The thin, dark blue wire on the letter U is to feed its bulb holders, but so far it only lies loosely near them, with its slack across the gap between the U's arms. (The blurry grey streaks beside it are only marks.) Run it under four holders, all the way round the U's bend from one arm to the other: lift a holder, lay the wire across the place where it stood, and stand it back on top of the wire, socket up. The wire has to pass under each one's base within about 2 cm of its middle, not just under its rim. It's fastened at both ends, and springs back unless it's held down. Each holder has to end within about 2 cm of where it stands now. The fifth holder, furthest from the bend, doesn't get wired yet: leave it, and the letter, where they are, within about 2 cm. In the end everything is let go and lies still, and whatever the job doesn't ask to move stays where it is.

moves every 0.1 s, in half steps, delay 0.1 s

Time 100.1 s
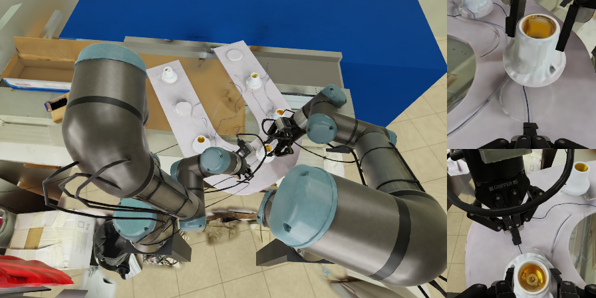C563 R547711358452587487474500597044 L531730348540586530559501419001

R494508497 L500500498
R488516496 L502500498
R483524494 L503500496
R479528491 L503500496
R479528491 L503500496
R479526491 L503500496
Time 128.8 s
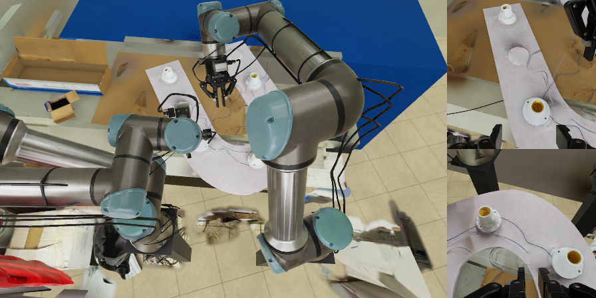C563 R503689392512587452403500477019 L477683355492587549598499517065

R483544508498530500500 L508540517
R483544508498532500500 L508540517
R483544508498532500500 L508542519
R483546508498534500500 L508542519
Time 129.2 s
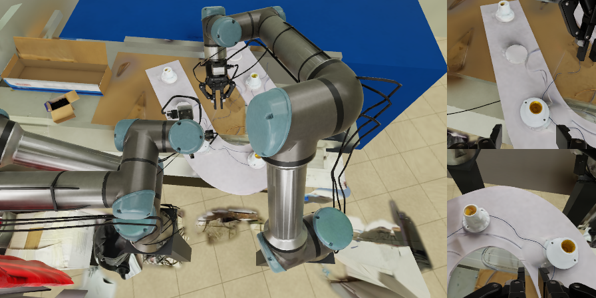C563 R501694394505587451401500490019 L479687357492587549598499517065

R485544508498530500500 L508540517
R483544508498530500500 L508540517
R483546508498530500500 L508540517
R483546508498530500500 L508540517
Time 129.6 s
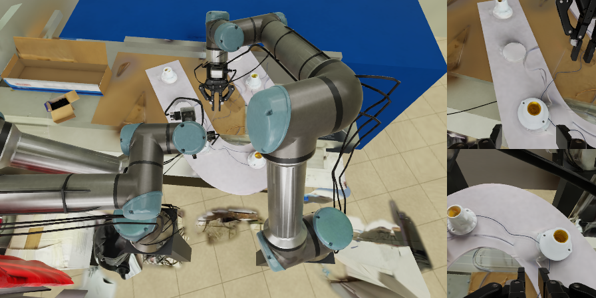C563 R499699395499587450400500503019 L480692359492587549598499517065

R483544508500530500500 L508540517
R485542506500528500500 L506538517
R485540506500526500500 L506534515
R487536504498524500500 L506532515
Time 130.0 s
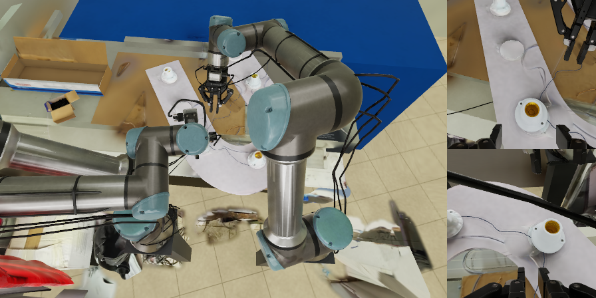C563 R497703396493587451401500515019 L481697361492587549598499517065

R487534504498522500500 L504530513
R489530505498520500500 L504526513
R489528505498520500500 L503524510
R492524503498516500500 L503520508
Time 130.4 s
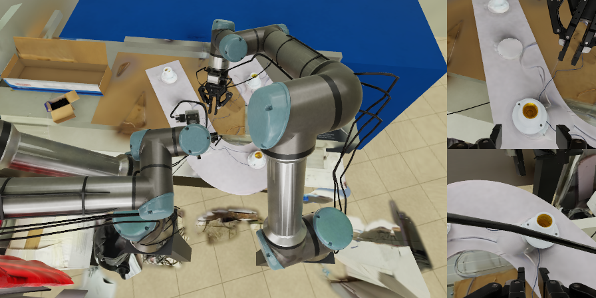C563 R495707397488587452403500524019 L482700362492587549598499517065

R494524503498514500500 L503518508
R494522501498512500500 L501518508
R494520501500512500500 L501516506
R494520501500512500500 L501516506
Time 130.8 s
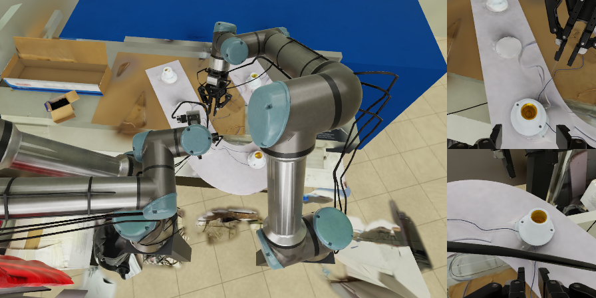C563 R494709397485587452405500530019 L482702363492587549598499517065

R496518501500510500500 L501514506
R496516501498510500500 L501514506
R496514501498508500500 L501512506
R496514499498508500500 L499512504
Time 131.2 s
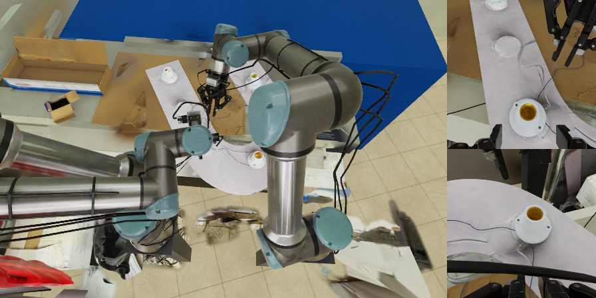C563 R493711398483587453406500534019 L483704364492587549598499517065

R496514499498508500500 L499510504
R496514499498506500500 L499510504
R498514500500506500500 L499510504
R498514500500506500500 L499510504
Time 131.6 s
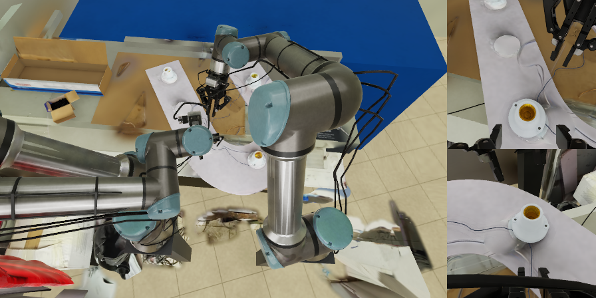C563 R493712398482587454407500537019 L483705364492587549598499517065

R498514500500506500500 L499510504
R498512500498506500500 L499510504
R496512499498506500500 L499510504
R496512499498506500500 L499510504
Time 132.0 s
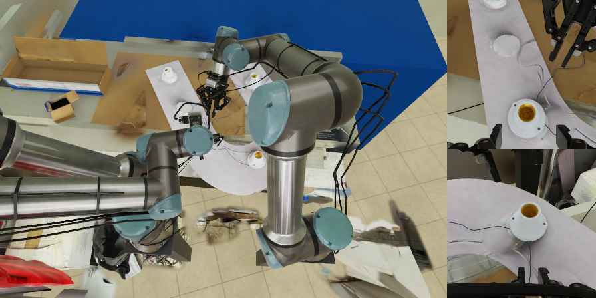C563 R493713398481587454408500539019 L483706365492587549598499517065

R496512499498506500500 L499508504
R498512500 L500508502
R498510500 L500506502
R500508498 L498504502
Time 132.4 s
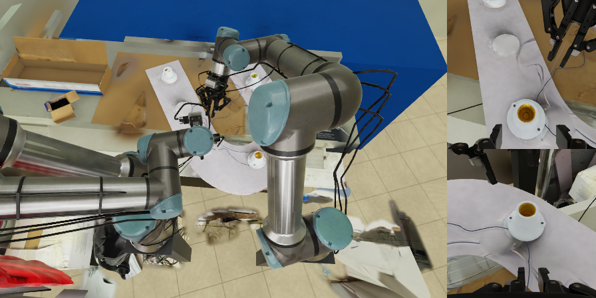C563 R492714398480587455409500541019 L483706365492587549598499517065

R500506498
R500506498
R500506498
R500504498
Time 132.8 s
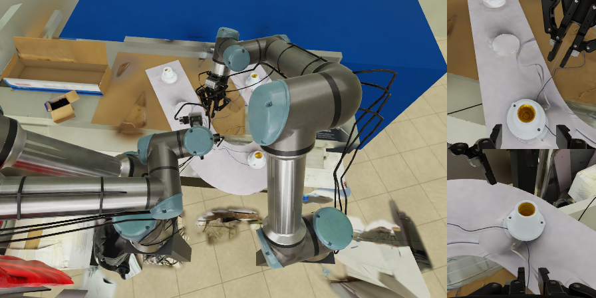C563 R492714398480587454409500541019 L483707365492587549598499517065

hold
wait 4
R497508494 L499506504
R494516487 L499514508
R488526480 L498520512
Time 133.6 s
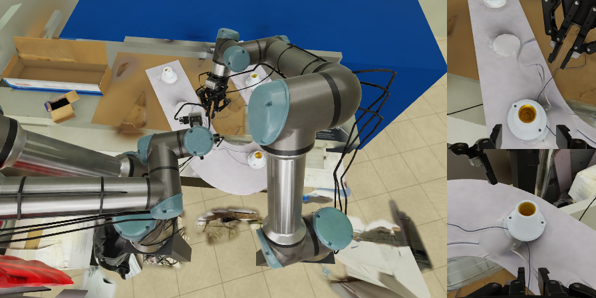C563 R492715398479586454409501542019 L483707365492587549598500517065

R485530474 L498526514
R487526476 L498522512
R487528476 L496522512
R487528476 L496524512
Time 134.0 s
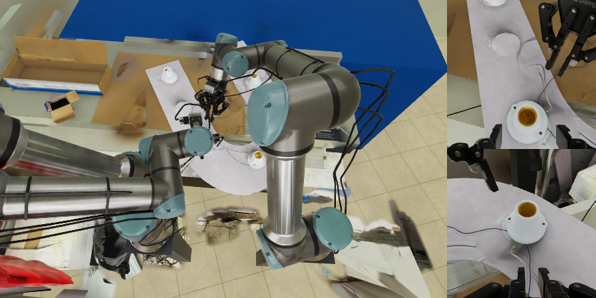C563 R491718395479586454409501542019 L483710367492587549598500517065

R487530474 L496524512
R487530474 L496524512
R487528474 L496522512
R488526480 L498524512
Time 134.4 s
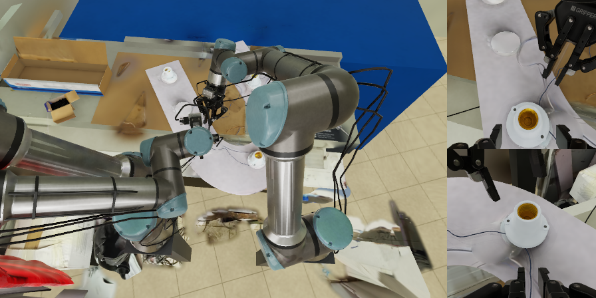C563 R490721393479586454409500542019 L482712368492587549598500517065

R492524487 L498524512
R493522491 L498524512
R495520493 L498522512
R497518496 L498520512
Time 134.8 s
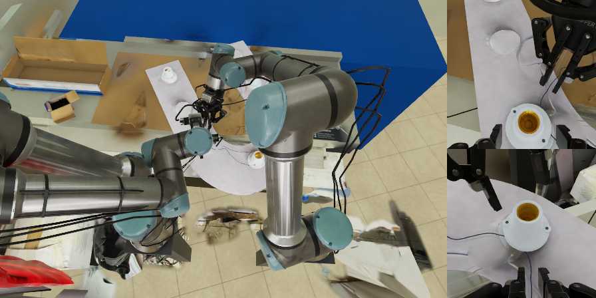C563 R489724391479586454409500542019 L482715370492587549598500517065

R497516496 L499518510
R499516496 L499518510
R499514496 L499516508
R499512496 L499514508
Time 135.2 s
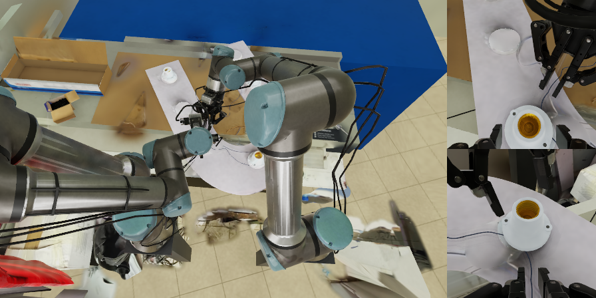C563 R489726390479586454409500542019 L482717371492587549598500517065

R498512498 L499512506
R496510497 L499512506
R496510497 L499510504
R496508497 L499510504
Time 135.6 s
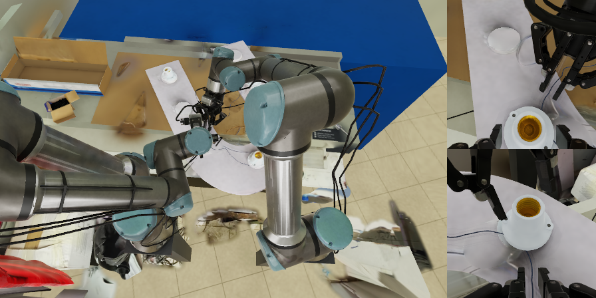C563 R489728390479586454409500542019 L482719372492587549598500517065

R498508498 L499508504
R498506498 L499508504
R498506498 L499508504
R498506498 L499508504
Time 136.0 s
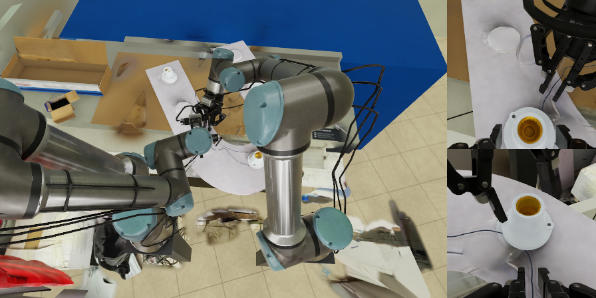C563 R488729390479586454409500542019 L482720373492587549598500517065

R498506498 L499508504
R498506498 L499508504
R498506498 L499508504
R498508498 L500508502
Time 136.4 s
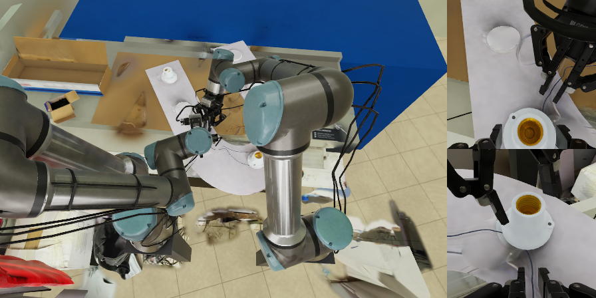C563 R488729390479586454409500542019 L481721373492587549598500517065

R498508498 L500508502
R498506498 L500506502
R498504498 L500504502
hold
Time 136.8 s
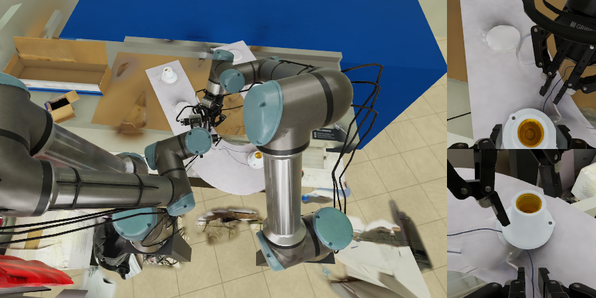C563 R488730390479586454409500542019 L481722374492587549598500517065

hold
hold
hold
hold
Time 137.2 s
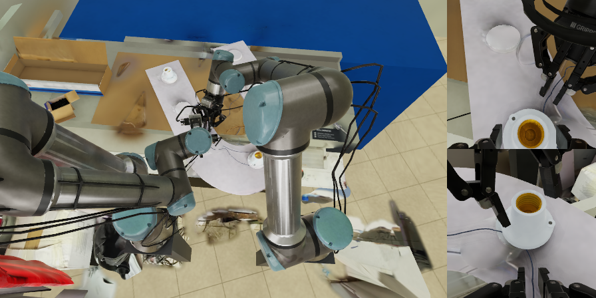C563 R488730390479586454409500542019 L481722374492587549598500517065

R498500498500502500482 L500500500500500502460
R498500498500502500482 L500500500500500502460
R498500498500500500482 L500500500502500502460
hold
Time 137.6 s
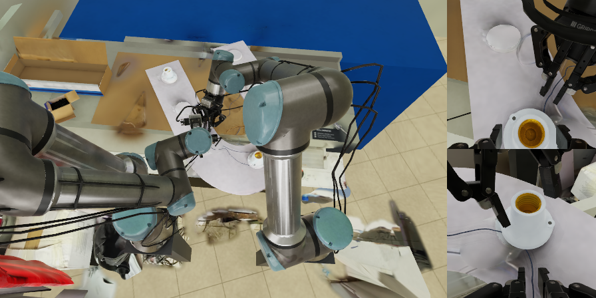C563 R488730390479586454409500542013 L481722374491587549598500517061

R500500498500500500494 L502498500502500500460
R500496500 L502498500500500500460
L500498500500500500460
L500498500500500500460
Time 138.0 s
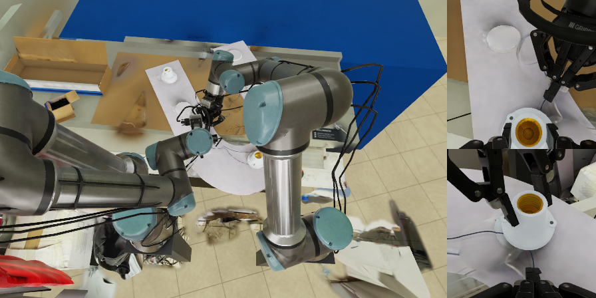C563 R488730389479586454409500542001 L481722374491586549598501517043

R498494500500498500499 L502488498
R496492499500494500499 L503476496
R494490497500492500499 L503466494
R492488499502490500499 L503462492
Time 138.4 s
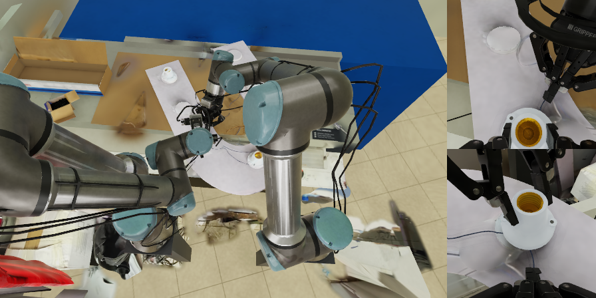C563 R488730389479586454409500542001 L481721374491586549598501517043

R494488497502490500499 L503462492
R494490497502492500499 L503464492
R494490497500492500499 L503466492
R494490499500492500499 L503470492
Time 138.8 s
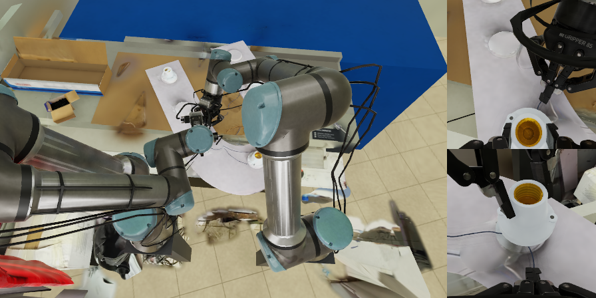C563 R487729389481586453408500538001 L482716373491586549598501517043

R492492499500490500499 L505474491
R490496497500488500499 L506480489
R491498495500486500499 L506484487
R491500495500484500499 L506486487
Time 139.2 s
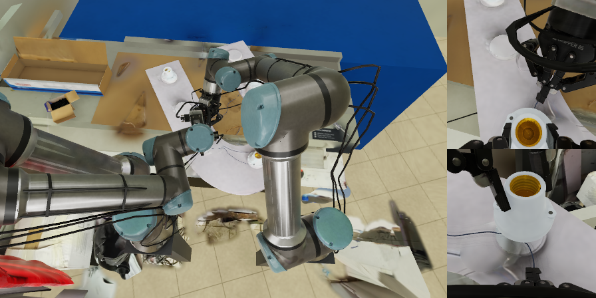C563 R486728389483586453406500535001 L482713372491586549598501517043

R491500495500484500500 L506488487
R491502495500486500500 L506490487
R491502495500488500500 L506492489
R493502495500488500500 L503492490
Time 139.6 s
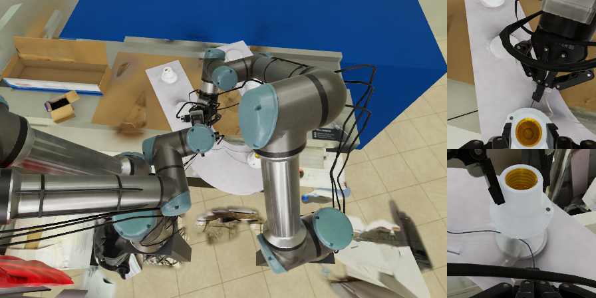C563 R485728388485586452404500529001 L483711370491586549598501517043

R492502497500490500500 L503492490
R494500497500490500500 L503494492
R494500497500490500500 L503494492
R494500497500492500500 L503494492
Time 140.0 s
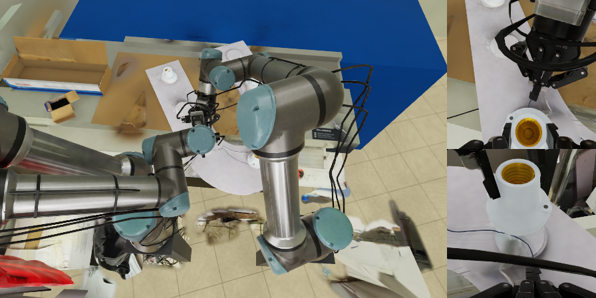C563 R484728387487586451403500525001 L483710369491586549598501517043

R494500497500492500500 L503494492
R494502497500492500500 L503496492
R494502497500492500500 L503496494
R494502497500492500500 L503496494
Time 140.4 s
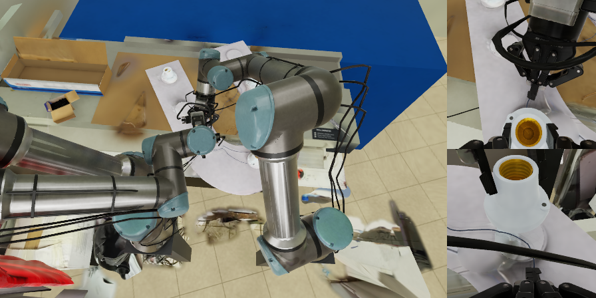C563 R483728387489586451402500522001 L484710368491586549598501517043

R494500497500492500500 L503496494
R496500497500492500500 L503496494
R496500497500492500500 L503496494
R496500497500494500500 L503494494
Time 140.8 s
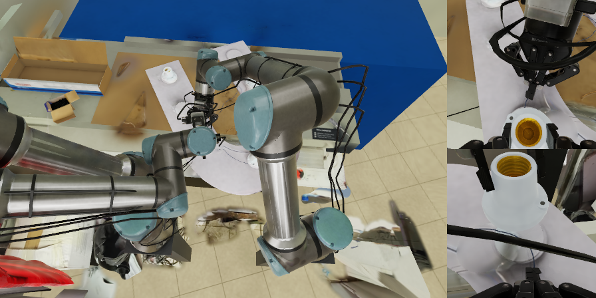C563 R483729386490586450402500519001 L484709367491586549598501517043

R496500499500494500500 L503496494
R496500499 L503496496
L503498496
hold
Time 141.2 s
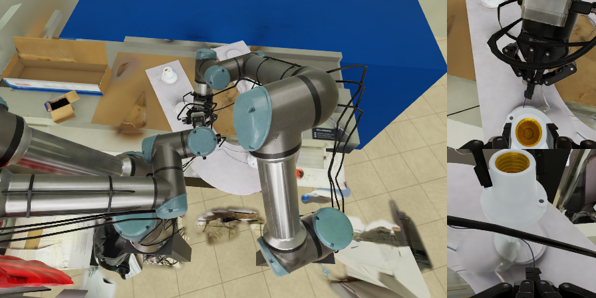C563 R482729386491586450401500516001 L484709367491586549598501517043

hold
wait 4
L501510508
L500518514
L501526520
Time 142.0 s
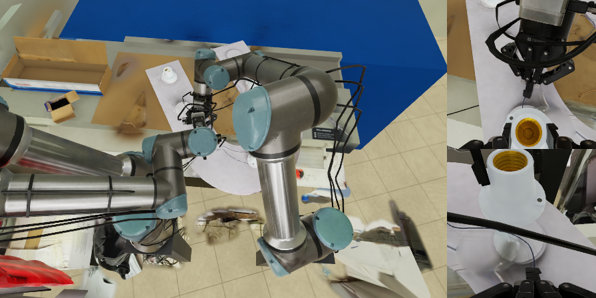C563 R482729386492586450401500516001 L485709367491586549598500517043

L499532522
L499534522
L499532520
L500530518
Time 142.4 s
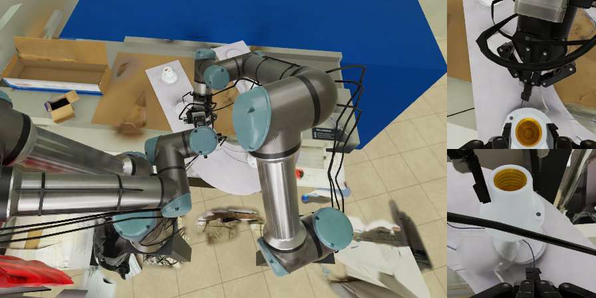C563 R482729386492586450401500516001 L485712369491586550598500517043

L498526516
L498524514
L498522514
L498520512
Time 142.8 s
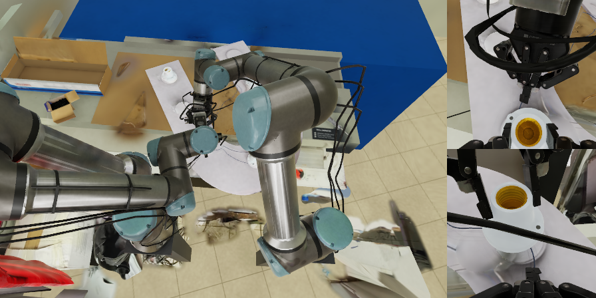C563 R482729386492586450401500516001 L485715371491586550598500517043

L499520510
L499518510
L499516508
L499514508
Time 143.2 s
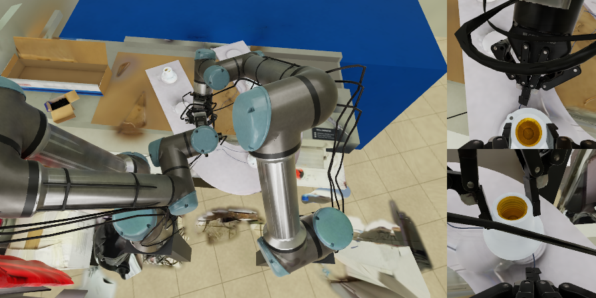C563 R482729386492586450401500516001 L485717373491586550598500517043

L497512506
L497512504
L498512502
L498512500
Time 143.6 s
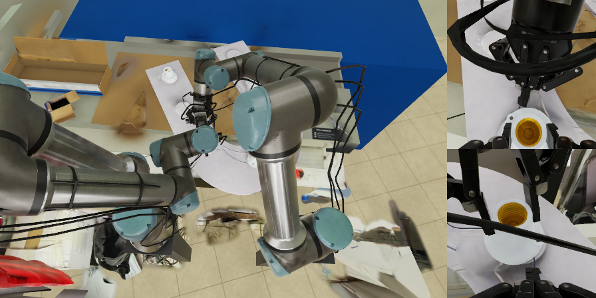C563 R482729386492586450401500516001 L486718373491586550598500517043

L498512500
L496512499
L496512499
L496510499
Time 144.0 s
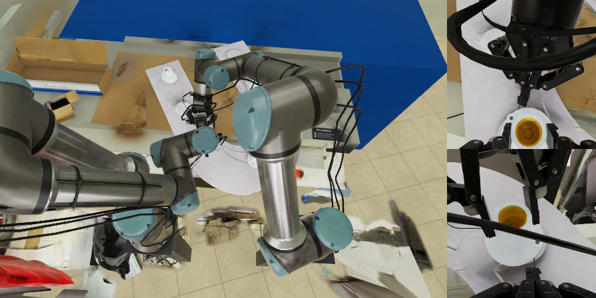C563 R482729386492586450401500516001 L486719374491586550598500517043

L498510498
L498510498
L498510498
L498512498
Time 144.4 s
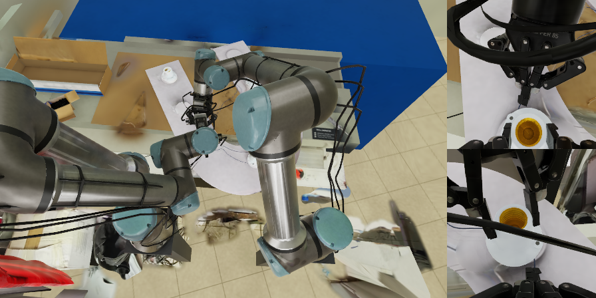C563 R482729386492586450401500516001 L485720374491586550598500517043

L498510500
L498508500
L498506500
L498504500
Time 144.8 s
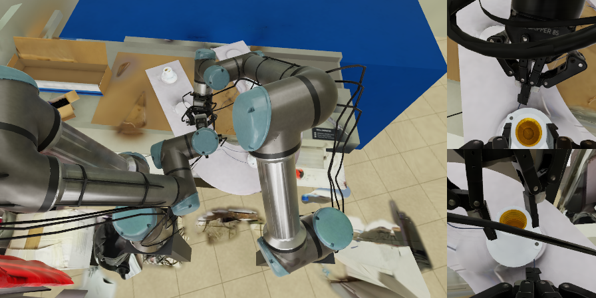C563 R482729386492586450401500516001 L486721373491586550598500517043

L496504499
L496502499
L498502500
hold
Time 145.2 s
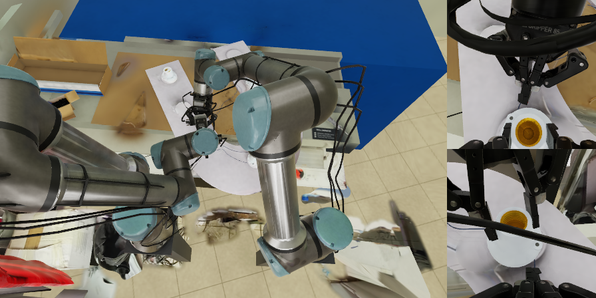C563 R482729386492586450401500516001 L485722373491586549598500517043

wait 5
R500502500 L500500500
R500504500 L500502500
R500504500
R500504500
R500504500
R500504500
R500504500
hold
hold
hold
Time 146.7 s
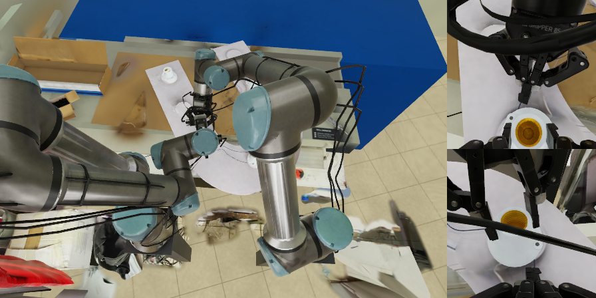C563 R482729386492586450401500516001 L485722373491586549598500517043

hold
hold
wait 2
R500500498500500500524
R500500498500500500524
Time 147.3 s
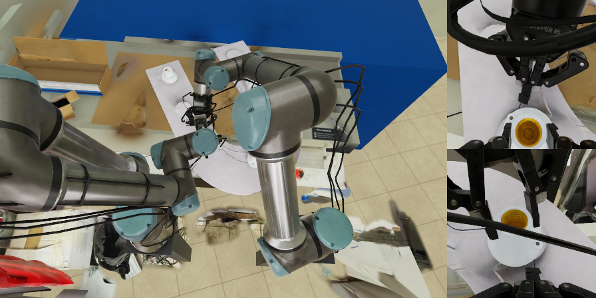C563 R482729386492586450401500516001 L485722373491586549598500517043

R500500498500500500524
R500498500500500500524
R500498500502500500512
hold
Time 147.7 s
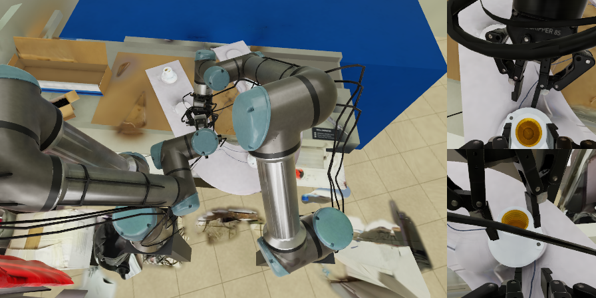C563 R482729386492586450401500516025 L485722373491586549598501517043

hold
hold
hold
hold
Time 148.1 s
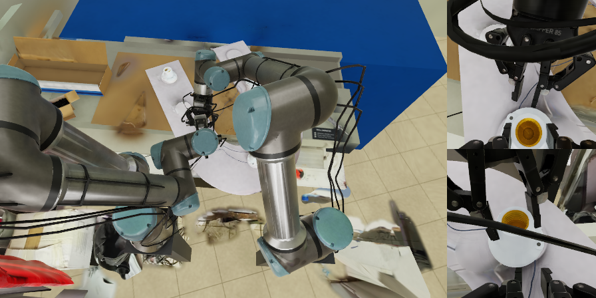C563 R482729386492587451401500516025 L485722373491586549598501517043

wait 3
R500500500
R500496500
R500492500
R500480502 L500500500500500498523
R501470506 L500500500500500498523
R501460510 L500500500500500498523
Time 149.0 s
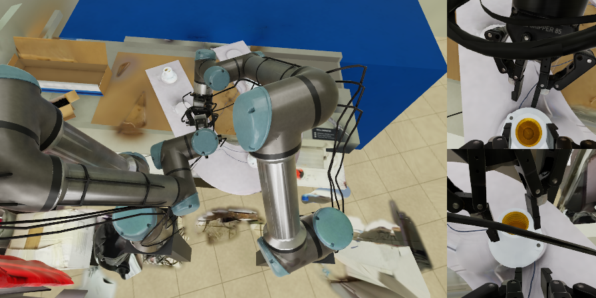C563 R482728386492587451401500516025 L485722373491586549598500517043

R501456510 L498500498500500500523
R502452512 L498500498500500500523
R502452512 L498500498500500500509
R503462510
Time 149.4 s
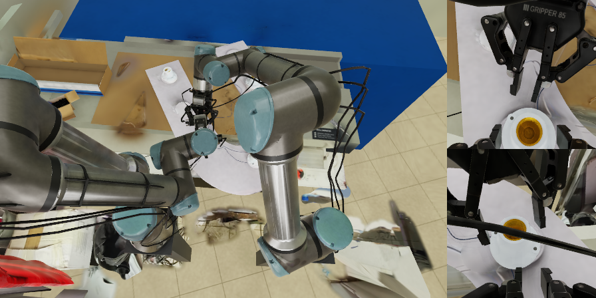C563 R482723387492587451401500516025 L485722373492586550598500517066

R509462511
R512464514
R518462515
R520460517
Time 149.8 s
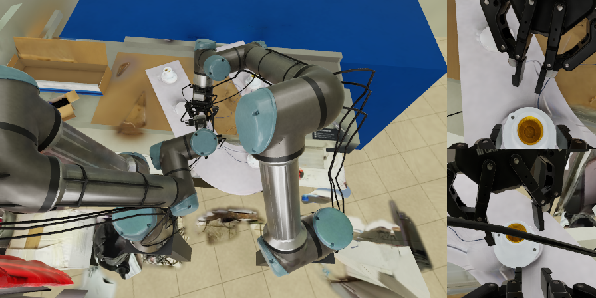C563 R483719388492587451401500516025 L485722373492586550598500517066

R522458517
R524456517
R524456515
R522462515
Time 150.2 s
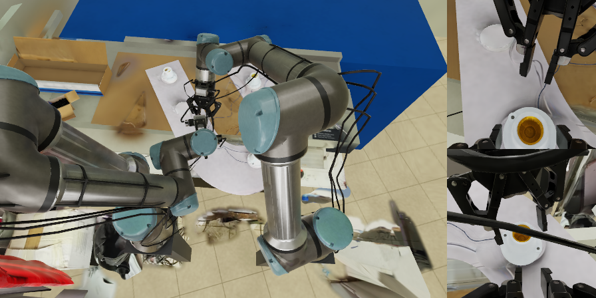C563 R485714390492587451401500516025 L485722373492586550598500517066

R522462515
R522462515 L502498502
R522460515 L502498502
R522458515 L502496502
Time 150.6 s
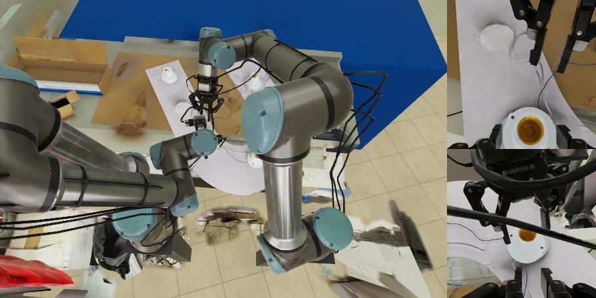C563 R488710391492587451401500516025 L485722373492586550598500517066

R524458515 L502496500
R524456515 L500496500
R524456517 L500496500
R520462515 L500496500
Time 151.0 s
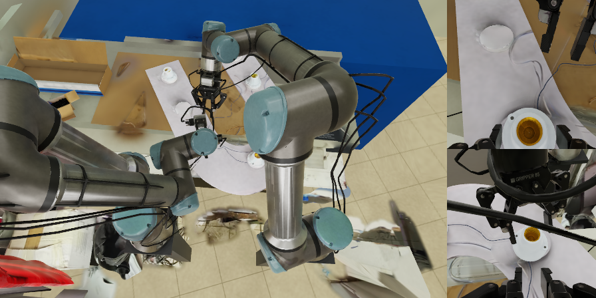C563 R490705393492587451401500516025 L485721373491586550598500517066

R537434525 L501462492
R552406533 L502428484
R567380541 L493392465
R576360548 L483368447
